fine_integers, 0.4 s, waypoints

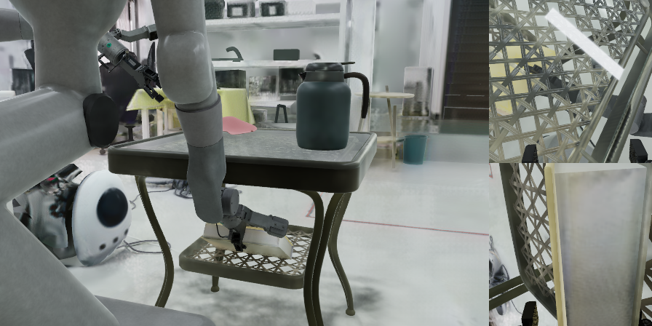R 379 -224 99, 82 3 -57, -57 1 -82, 65. L 340 3 483, 7 -76 -64, -72 -48 49, 70. Camera -695 -595 500, 93 32 -18, 33 -95 0
37856,-22444,9890,-16355,16314,-8255,6535,34019,310,48289,21446,-8825,5019,7040

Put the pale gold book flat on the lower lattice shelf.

37626,-22364,9565,-16394,16373,-8197,7040,34014,297,48298,21448,-8823,5022,7035
